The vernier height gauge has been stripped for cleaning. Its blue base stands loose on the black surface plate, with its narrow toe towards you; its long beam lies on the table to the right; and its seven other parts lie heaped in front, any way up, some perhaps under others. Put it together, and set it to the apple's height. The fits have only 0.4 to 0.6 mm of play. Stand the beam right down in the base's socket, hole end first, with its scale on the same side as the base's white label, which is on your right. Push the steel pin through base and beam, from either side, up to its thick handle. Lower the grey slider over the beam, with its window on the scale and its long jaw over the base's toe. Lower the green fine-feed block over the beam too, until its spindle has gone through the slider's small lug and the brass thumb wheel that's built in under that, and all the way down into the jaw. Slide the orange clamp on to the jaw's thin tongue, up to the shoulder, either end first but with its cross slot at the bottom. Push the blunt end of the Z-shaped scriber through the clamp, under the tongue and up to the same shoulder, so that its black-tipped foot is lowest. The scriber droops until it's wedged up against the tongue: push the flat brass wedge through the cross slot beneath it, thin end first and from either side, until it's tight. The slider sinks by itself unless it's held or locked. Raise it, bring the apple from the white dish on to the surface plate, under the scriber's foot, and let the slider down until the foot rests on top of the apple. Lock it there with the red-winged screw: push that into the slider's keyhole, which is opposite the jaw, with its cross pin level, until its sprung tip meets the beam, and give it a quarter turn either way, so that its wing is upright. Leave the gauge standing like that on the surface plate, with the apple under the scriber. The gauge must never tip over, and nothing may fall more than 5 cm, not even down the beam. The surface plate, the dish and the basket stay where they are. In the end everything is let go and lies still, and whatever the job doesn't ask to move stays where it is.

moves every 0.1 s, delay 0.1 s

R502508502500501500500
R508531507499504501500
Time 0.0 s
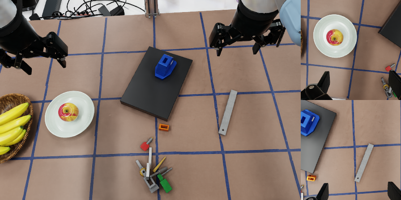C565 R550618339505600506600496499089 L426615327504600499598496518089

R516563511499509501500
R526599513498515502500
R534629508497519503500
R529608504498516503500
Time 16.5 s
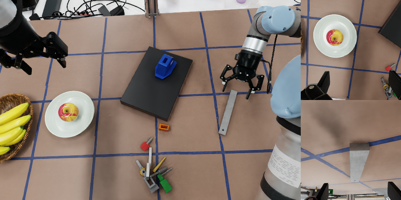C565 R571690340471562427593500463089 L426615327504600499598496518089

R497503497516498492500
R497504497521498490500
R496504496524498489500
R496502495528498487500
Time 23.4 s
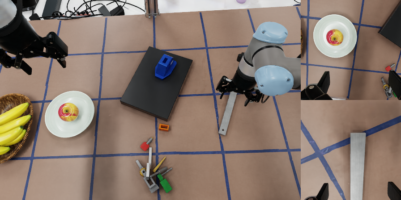C565 R569689335496599484593498464089 L426615327504600499598496518089

R497490491515501496500
R498493494510500497500
R499495496506500498500
R499497498503500499500
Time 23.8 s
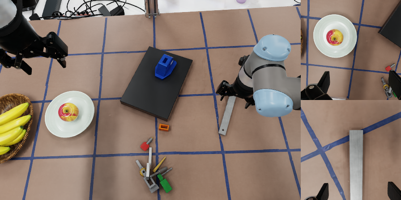C565 R568687333499600498593500463089 L426615327504600499598496518089

R499498499
R499498499
hold
hold
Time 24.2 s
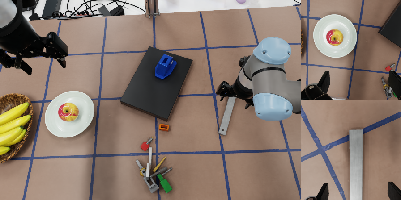C565 R568686332500600500593500463089 L426615327504600499598496518089

hold
hold
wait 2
R501503501500500500460
R501506501500500500460
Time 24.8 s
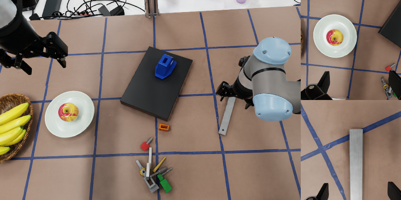C565 R568686332500600500593500463089 L426615327504600499598496518089

R501509501500500500460
R501512501
R501513500500500500470
R501513500500500500486
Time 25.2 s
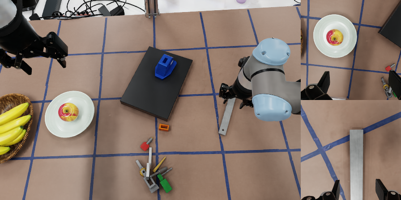C565 R568687332500600500593500463053 L426615327504600499598496518089

R501517500500500500495
R501520500500500500495
R501523500
R501525500
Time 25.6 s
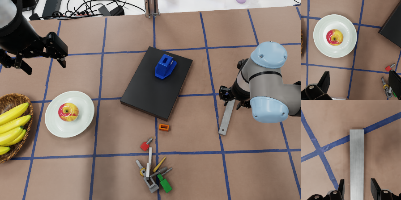C565 R568691333500600500593500463044 L426615327504600499598496518089

R501525500
R501521500
R501517500
R501512500
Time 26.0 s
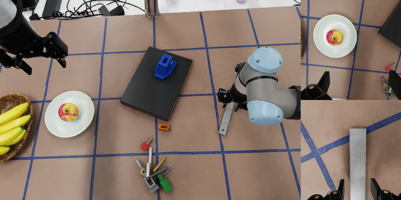C565 R568697333500600500593500463044 L426615327504600499598496518089

R501509500
R501508500
R501507499
R501507499
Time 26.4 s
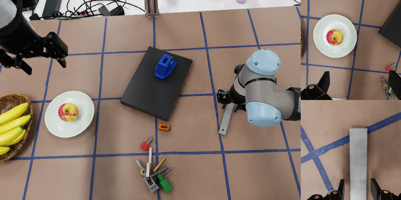C565 R568699333500600500593500463044 L426615327504600499598496518089

R501506499
R500504500
R500503500500500500460
R500502500500500500460
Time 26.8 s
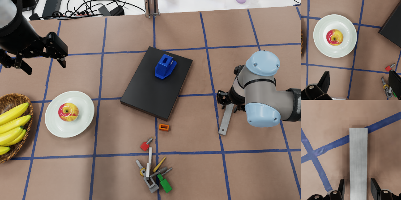C565 R568699333500600500593500463044 L426615327504600499598496518089

R500502500500500500460
hold
R500501500500500500471
R500501499499500500474
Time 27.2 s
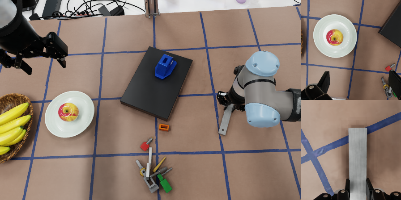C565 R568700333500600501593500463026 L426615327504600499598496518089

R500501499499500500474
R500501499499500500474
hold
hold
hold
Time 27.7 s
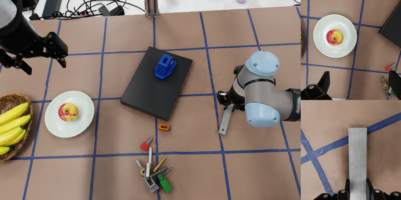C565 R568700333500600500593500463026 L426615327504600499598496518089

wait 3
R500500499
hold
R500494499
R500488499
R500482499
R500477501
R500474502
R500473502
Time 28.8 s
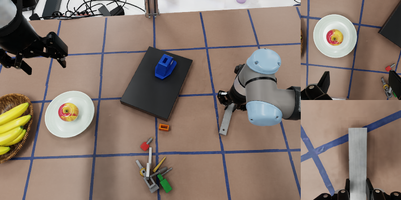C565 R568697332500600499593500463026 L426615327504600499598496518089

R500476501
R500482501
R500488501
R500492502
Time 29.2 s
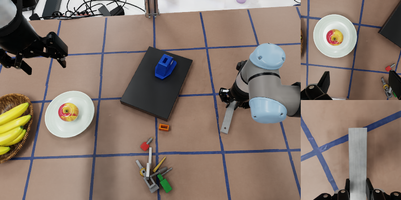C565 R568692332500600499593500463026 L426615327504600499598496518089

R500494502
R500496502
R500497501
hold
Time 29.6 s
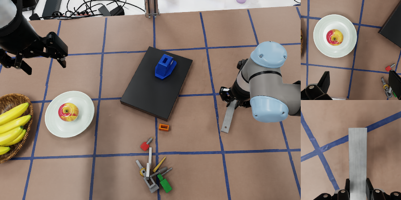C565 R568691332500600500593500463026 L426615327504600499598496518089

hold
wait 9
R499501499500497500490
R497501499500492500490
R494501498500487500490
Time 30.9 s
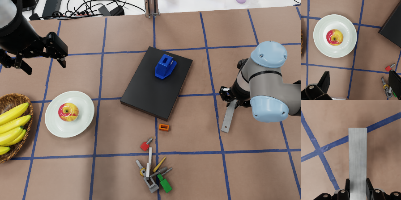C565 R568690333500600500593500464026 L426615327504600499598496518089

R491501497500481500490
R488501496500476500490
R486500496500471500490
R484500495501466500490
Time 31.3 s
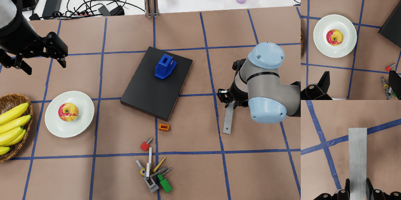C565 R566691332500600500597500477026 L426615327504600499598496518089

R482500495501462500490
R480500494501458500490
R479499493501455500490
R478499492501452500490
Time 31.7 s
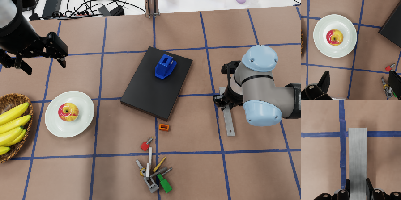C565 R562691330500600500600500508026 L426615327504600499598496518089

R477499492500450500490
R476499491500449500490
R476499491500449500490
R476499490500448500490
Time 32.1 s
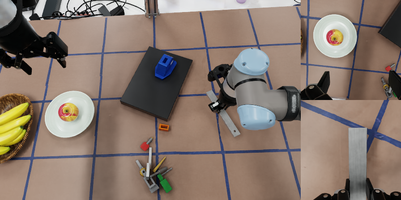C565 R556692328500600500588500547026 L426615327504600499598496518089

R476499489501449500490
R477499489501450500490
R477499489501451500490
R478499490501453500490
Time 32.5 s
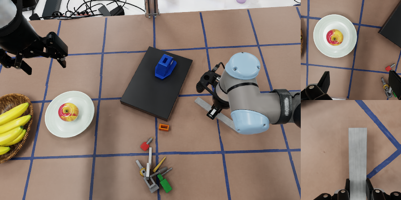C565 R551692325500600500561500579026 L426615327504600499598496518089

R480499490500456500490
R481499491500459500490
R483499492500463500490
R485499492500468500490
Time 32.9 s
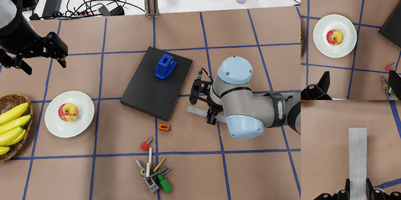C565 R546692323500600500528500596026 L426615327504600499598496518089

R488499493500473500490
R490499494500478500490
R493499496500484500490
R496498498500490500490
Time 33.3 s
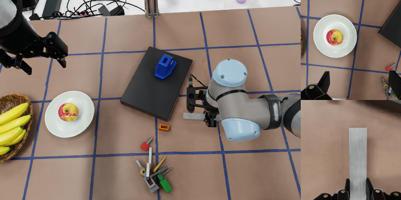C565 R543692321500600500504500600026 L426615327504600499598496518089

R497498499500494500490
R499498499
R499498500
R500498500
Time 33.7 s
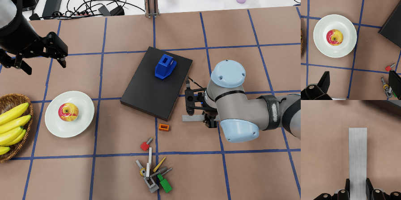C565 R542692320500600499497501600026 L426615327504600499598496518089

hold
hold
hold
hold
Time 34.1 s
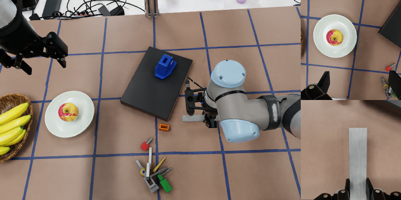C565 R542692320500600500497500600026 L426615327504600499598496518089

hold
R500506501
R500512501
R500518501
R500523499
R500520499
